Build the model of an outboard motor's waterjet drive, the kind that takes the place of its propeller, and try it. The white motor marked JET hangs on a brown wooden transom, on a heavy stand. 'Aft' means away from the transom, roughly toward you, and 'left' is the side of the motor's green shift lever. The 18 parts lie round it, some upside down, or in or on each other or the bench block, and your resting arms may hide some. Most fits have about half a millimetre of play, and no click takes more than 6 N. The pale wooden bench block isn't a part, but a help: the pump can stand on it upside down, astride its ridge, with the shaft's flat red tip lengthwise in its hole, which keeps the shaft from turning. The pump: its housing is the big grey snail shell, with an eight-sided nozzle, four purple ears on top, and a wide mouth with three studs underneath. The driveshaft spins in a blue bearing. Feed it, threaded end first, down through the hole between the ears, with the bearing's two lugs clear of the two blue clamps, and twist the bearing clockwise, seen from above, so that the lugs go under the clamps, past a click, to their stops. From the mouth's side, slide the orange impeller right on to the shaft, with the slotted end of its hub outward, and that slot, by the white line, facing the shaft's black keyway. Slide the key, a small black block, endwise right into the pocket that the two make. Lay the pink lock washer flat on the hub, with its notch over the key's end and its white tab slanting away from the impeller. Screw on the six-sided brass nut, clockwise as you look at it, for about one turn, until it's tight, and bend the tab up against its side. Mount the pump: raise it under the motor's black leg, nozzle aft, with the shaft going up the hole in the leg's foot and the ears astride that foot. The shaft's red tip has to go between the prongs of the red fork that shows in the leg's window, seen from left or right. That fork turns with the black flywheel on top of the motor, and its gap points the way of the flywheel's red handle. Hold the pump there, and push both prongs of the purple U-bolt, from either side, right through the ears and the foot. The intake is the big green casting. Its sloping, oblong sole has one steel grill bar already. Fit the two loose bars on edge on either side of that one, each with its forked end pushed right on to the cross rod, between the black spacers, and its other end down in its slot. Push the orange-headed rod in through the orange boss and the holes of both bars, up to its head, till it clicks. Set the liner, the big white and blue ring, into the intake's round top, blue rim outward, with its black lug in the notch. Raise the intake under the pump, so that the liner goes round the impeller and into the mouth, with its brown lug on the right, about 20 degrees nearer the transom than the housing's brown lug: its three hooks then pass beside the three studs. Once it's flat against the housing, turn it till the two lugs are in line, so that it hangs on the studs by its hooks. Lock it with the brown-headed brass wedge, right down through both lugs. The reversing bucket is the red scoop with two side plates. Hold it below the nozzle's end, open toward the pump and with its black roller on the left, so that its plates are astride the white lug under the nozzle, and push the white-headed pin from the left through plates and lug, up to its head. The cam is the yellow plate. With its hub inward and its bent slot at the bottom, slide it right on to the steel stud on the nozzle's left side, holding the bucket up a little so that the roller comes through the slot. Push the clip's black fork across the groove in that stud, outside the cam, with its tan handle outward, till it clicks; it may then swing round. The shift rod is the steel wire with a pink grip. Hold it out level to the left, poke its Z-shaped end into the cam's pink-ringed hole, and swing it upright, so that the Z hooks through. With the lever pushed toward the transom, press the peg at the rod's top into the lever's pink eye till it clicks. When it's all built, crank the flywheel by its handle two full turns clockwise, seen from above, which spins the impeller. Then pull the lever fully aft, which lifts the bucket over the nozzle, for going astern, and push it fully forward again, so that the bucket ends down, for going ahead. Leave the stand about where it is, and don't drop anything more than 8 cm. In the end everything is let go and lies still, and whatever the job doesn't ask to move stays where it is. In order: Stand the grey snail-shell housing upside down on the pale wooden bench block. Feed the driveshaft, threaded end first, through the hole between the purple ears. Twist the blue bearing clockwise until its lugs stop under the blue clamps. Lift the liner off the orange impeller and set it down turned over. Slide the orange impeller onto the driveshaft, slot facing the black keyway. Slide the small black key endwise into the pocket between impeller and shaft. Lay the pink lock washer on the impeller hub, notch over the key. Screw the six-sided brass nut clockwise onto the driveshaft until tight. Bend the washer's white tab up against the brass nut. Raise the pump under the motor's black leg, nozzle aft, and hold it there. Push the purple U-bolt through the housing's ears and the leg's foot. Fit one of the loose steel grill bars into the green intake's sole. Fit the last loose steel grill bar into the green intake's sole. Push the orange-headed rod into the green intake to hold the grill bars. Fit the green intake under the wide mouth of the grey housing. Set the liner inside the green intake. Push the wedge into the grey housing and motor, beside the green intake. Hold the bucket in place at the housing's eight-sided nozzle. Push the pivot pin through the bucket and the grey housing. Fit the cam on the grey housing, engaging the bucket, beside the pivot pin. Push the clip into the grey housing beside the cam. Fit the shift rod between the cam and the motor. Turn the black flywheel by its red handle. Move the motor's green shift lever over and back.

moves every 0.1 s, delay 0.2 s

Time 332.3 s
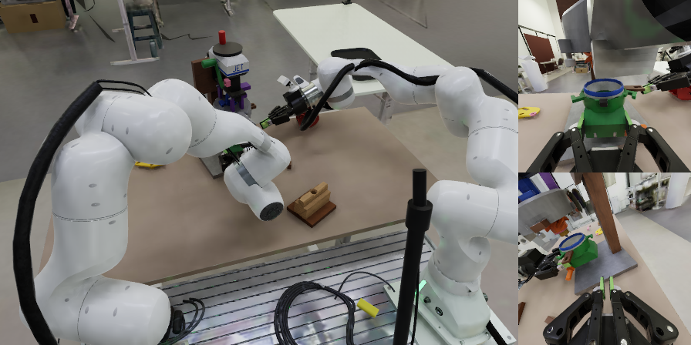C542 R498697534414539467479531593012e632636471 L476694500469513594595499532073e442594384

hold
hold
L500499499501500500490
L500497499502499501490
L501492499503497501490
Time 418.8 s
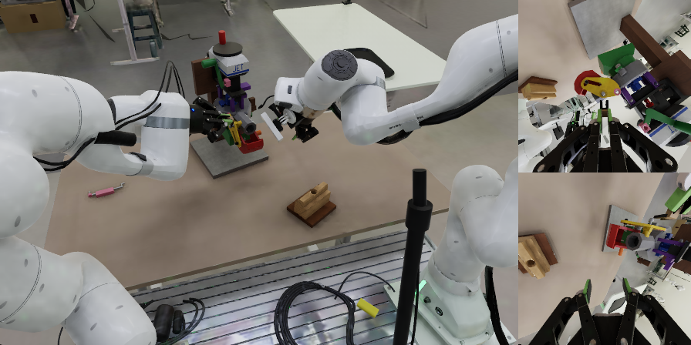C542 R516658474477580555442443558067e639578397 L476649471563544564458450576014e409578331

L503505504
L502504503
L500503502
hold
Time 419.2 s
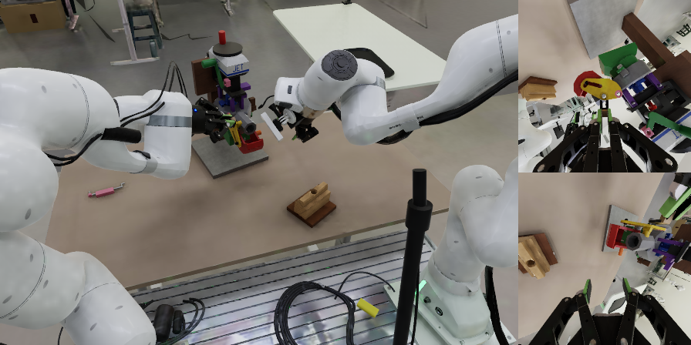C542 R516658474477580555442443558067e639578397 L477651473564544563458451577014e411577333

hold
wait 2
L500501501
L500501502
L500503502
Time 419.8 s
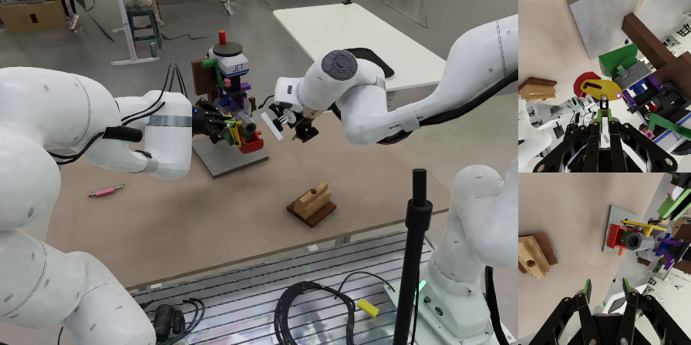C542 R516658474477580555442443558067e639578397 L477651473564544563458451577014e411577334

L500504502
L499505502
L499504503
L499505503
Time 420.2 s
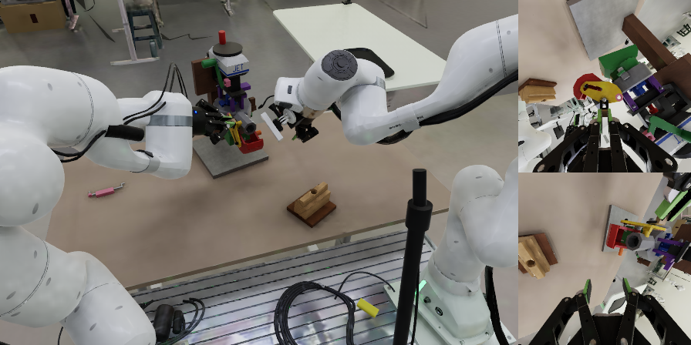C542 R516658474477580555442443558067e639578397 L477653474564544563458451577014e412577335

L499505503
L499505503
L499505502
L498505502
